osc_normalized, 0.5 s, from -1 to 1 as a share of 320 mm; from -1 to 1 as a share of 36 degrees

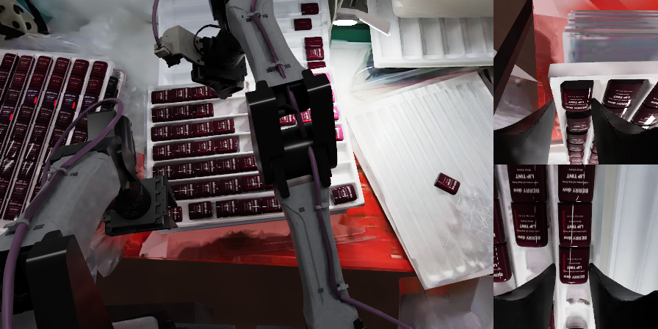R 483 66 122, -6 49 -87, 99 14 1, 33. L 219 145 117, -1 -1 -100, 99 13 -2, 37. Camera 42 -24 800, 37 5 -93, 3 -100 -4

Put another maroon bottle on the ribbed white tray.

[0.000, 0.000, 0.000, -0.003, 0.002, 0.000, 0.25, 0.002, 0.002, -0.002, 0.003, -0.004, 0.000, 0.18]
